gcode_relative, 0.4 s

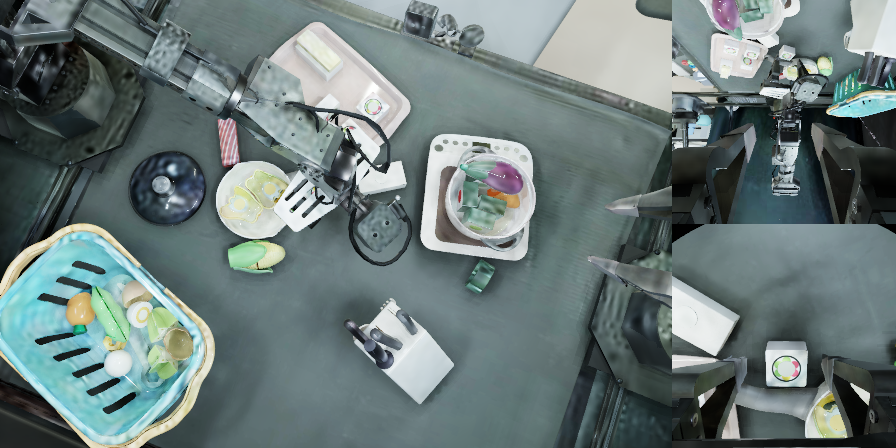R 3 -46 45, 0 1 -100, 91 -41 -1, 58. L -7 242 287, -1 -82 -57, 100 0 -1, 46. Camera 153 38 757, -16 -8 -98, -37 93 -1

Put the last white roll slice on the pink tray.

T1 G91 G1 X-0.6 Y0.1 Z-10.5 A-0.1 B0.0 C0.0 S58.9
T2 G91 G1 X-0.7 Y-0.3 Z0.7 A-0.3 B0.0 C-0.1 S46.4
